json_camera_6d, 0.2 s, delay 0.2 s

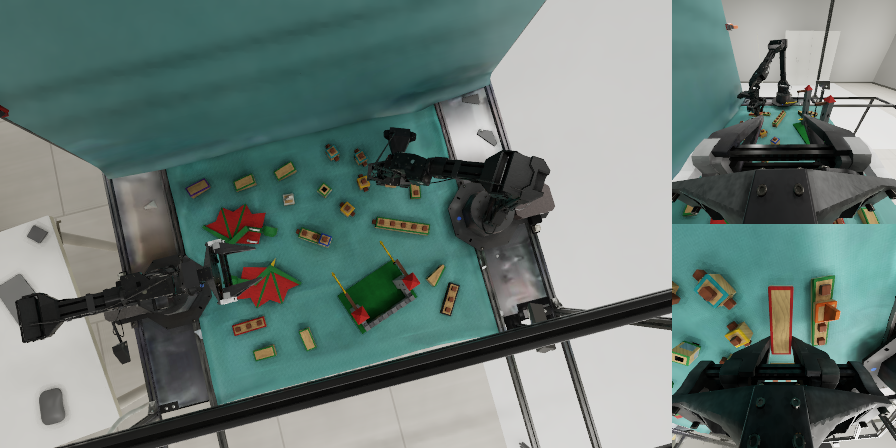R 163 -127 1473, 1 13 99, 99 10 -3, 31. L -195 95 1185, 97 -24 1, 24 96 -14, 66. Camera 1495, 1 -12 -99
{"right": {"position": [0.163, -0.127, 1.473], "rotation": [0.102, -0.987, 0.128, 0.995, 0.100, -0.025], "gripper": 0.031}, "left": {"position": [-0.195, 0.095, 1.185], "rotation": [-0.021, -0.136, -0.990, 0.244, 0.960, -0.137], "gripper": 0.066}}

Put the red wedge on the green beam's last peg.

{"right": {"position": [0.228, -0.202, 1.439], "rotation": [-0.052, -0.991, 0.126, 0.999, -0.051, 0.007], "gripper": 0.000}, "left": {"position": [-0.194, 0.095, 1.184], "rotation": [-0.021, -0.136, -0.991, 0.244, 0.960, -0.137], "gripper": 0.066}}
